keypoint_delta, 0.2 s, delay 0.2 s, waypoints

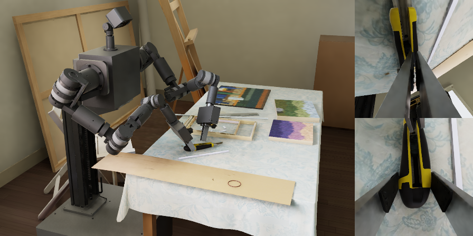R 65 801 1787, 48 85 20, 37 0 -93, 46. L 129 770 1813, -21 87 -44, 38 -34 -86, 1. Camera 823, 0 34 94, 100 0 0

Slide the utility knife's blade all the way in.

R500501500515502457482501541 L499504500499501503502498495
